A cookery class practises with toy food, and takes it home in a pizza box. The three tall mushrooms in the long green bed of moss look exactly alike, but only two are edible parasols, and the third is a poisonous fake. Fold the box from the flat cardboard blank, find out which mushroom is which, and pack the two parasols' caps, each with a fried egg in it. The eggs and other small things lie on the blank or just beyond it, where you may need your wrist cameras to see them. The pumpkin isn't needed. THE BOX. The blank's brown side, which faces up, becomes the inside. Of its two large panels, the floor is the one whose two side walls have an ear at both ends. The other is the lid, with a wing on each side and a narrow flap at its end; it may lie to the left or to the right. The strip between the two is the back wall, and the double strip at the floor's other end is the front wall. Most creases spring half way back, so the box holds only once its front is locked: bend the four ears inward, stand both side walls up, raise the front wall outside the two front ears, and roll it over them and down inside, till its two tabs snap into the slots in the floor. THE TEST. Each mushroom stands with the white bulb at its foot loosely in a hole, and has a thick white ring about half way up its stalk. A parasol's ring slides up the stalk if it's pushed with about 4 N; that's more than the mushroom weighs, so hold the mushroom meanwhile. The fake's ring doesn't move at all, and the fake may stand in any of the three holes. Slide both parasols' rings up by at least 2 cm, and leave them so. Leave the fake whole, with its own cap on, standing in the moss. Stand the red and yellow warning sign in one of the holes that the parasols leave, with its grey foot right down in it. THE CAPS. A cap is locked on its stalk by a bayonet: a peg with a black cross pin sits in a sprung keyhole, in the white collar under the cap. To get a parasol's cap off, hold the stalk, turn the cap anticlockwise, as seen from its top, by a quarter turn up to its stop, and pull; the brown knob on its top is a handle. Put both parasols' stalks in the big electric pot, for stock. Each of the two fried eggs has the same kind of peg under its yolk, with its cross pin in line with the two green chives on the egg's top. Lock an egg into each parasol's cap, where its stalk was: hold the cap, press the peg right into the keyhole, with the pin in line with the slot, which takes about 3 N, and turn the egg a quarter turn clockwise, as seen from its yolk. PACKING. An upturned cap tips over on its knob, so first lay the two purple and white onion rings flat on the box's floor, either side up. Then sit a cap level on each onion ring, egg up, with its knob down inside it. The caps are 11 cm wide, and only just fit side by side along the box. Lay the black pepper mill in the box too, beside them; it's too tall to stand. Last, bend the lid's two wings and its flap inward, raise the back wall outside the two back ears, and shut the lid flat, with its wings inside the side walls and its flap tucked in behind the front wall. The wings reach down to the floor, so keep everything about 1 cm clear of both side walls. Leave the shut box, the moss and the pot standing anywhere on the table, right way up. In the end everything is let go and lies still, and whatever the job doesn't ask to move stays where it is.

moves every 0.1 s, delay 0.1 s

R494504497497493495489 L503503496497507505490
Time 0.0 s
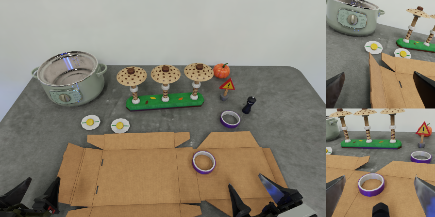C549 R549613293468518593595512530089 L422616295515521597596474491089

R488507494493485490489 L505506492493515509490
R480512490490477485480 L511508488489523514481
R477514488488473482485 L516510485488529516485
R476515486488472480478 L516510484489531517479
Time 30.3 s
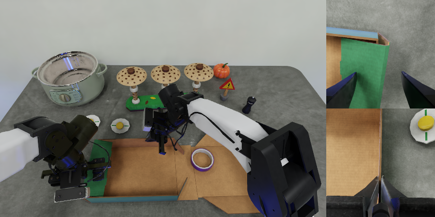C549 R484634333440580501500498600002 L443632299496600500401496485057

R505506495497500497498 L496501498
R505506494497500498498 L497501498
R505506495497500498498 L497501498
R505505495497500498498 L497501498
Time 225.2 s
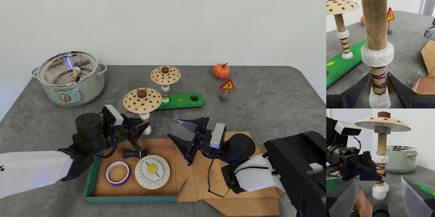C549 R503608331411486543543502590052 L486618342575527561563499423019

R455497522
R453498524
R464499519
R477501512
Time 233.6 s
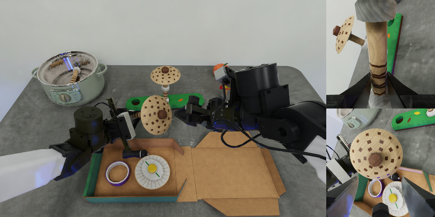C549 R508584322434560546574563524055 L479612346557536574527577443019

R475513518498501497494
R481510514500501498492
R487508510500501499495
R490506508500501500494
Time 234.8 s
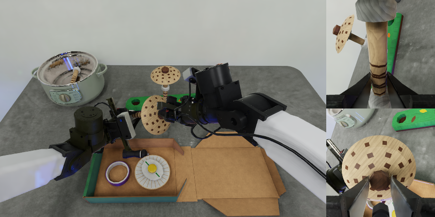C549 R497592330437563545577560522026 L479612346556536574527577442019

hold
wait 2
R499499500508493495490
R499499500516485490490
R499499500527474481490
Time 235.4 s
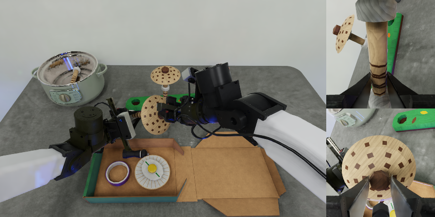C549 R497592330437563545578554533026 L479612346556536575527577442019

R499499500535467476490
R499499500540462472490
R499499500542459470490
R499499500544458469490
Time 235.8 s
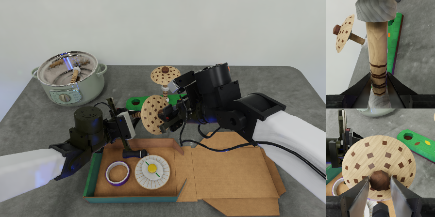C549 R497592329437563546566512574026 L479612346556536575527577443019

R500500500544458469490
R500500500540461472490
R500500500536465475490
R500500499525475482490
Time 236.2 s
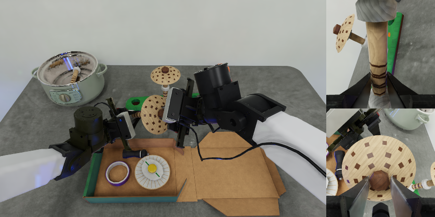C549 R498593329436562546510448585026 L479612346556536575527577443019

R500500499517483488490 L502500499
R503496497507493495490 L502501498
R507492494499501501490 L502501498
R511488491494505504490 L501502499
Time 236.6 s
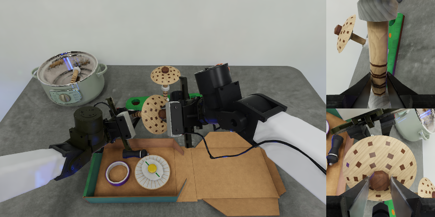C549 R499593329437563545496439579026 L480611346557534574528577443019

R514485490492507506490 L497503500
R517482488492508507490 L496504501
R518479486493507507490 L495504502499498502490
R516480484494504505490 L494504502499498502490
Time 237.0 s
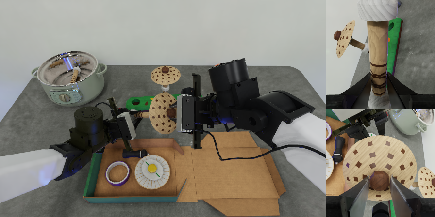C549 R506586325438562547507445583026 L481611345559534573527577443019

R515483484495502504490 L494504502499497502490
R509490488496501503490 L494504503499497502490
R502496492497500502490 L494504503499497502490
R498499496 L494504503499497502490
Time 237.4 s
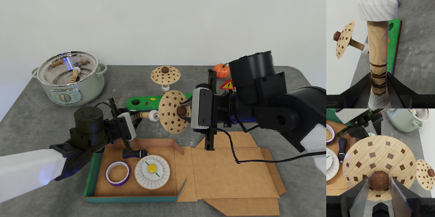C549 R510582322438563547511448584026 L481611345559534573526578442019

R498499497 L494504503499497502490
R498498497 L494504503499497502490
R498499497 L494504503499497501490
R498499497 L494503503499497501490
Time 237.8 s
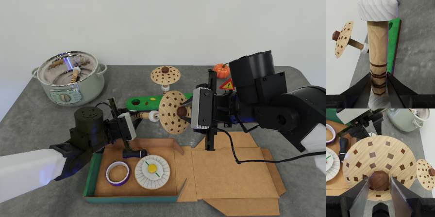C549 R510582322438563547511448585026 L481612345559535573526577442019

R498499497 L496502503
R498499497 L496502502
R498499497 L496501502
R498499497 L496502502
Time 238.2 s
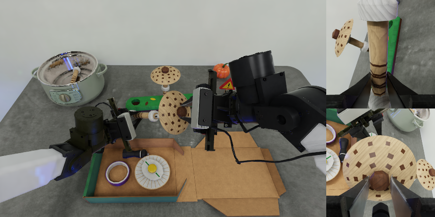C549 R510582322437563546511448585026 L481612345558535573526577442019

R499499498 L496502502
L496501502
L496501502
L496501502
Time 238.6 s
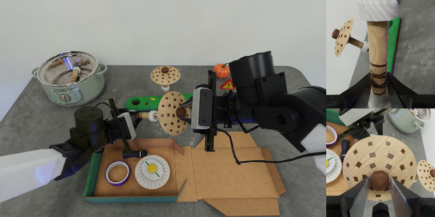C549 R509582321437563546511449585026 L480612345558535573526577442019

L496501502
L497501502
L498501502
hold
hold
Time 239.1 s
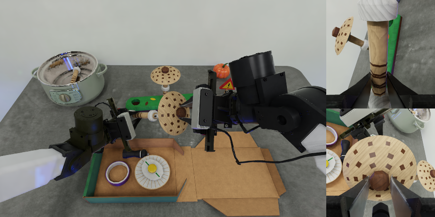C549 R509582321437563546511449585026 L480612345557536574526577442019

R492503505499500508490 L487497507498494496490
R484507511497501515490 L476494513496489493490
R476510514495501523490 L460489521492482488490
R473510515494500528490 L450487526490478484490
R475509508493497530490 L445485528489476481490
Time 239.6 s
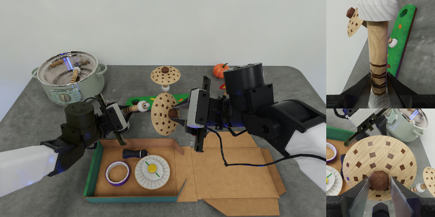C549 R503587324426552542521458588026 L470609351549535580543570443019

R479507502493495529490 L443486528488475481490
R484506493492493527490 L444486528488475481490
R487508486491491525490 L444487528488475480490
R493508477491489522490 L444488527488475480490
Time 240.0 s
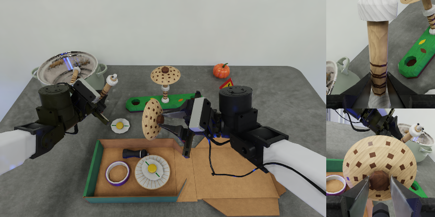C549 R495593321408524530526480595026 L445601364528537589577546457019

R497509471491487520490 L443491527487475481490
R501509465491485517490 L444491527487475481490
R504511460491484514490 L443492526486474480490
R506508465494487510490 L446493524487475481490
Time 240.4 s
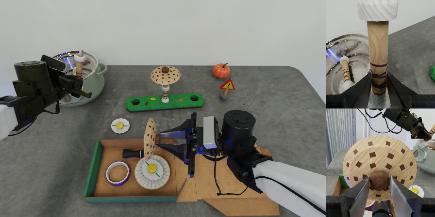C549 R495598307401505510510498600026 L423595375509545589596520480019

R506505472496491506490 L448494522487477482490
R504501487498496503490 L462498516490483486490
R501501497 L472502510492487490490
R501501503 L488504504495493495490
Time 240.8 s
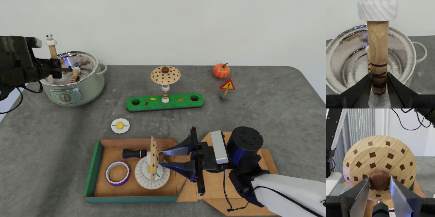C549 R497599300400500500500502600026 L408592382498554584600502501019

R501502503 L496504501497497498490
R500502503 L499503500
R500502502 L499502501
R500502502 L500502501
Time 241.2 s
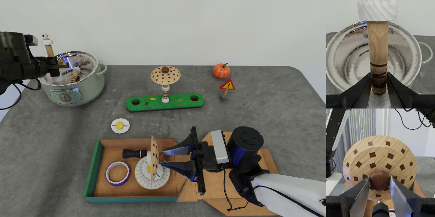C549 R497599300400500500500503600026 L406593383497557582600499505019

R500502503 L499502501
R500501503 L499502501
R500501503 L500502501
R500502502 L500502501
R500502502 L499502501
R500502502
R500501503
R500501503 L499502501
R500502503 L499505518
R500502502 L498508535
R500502502 L498521537496500500490
R500502503 L499531532493500500490
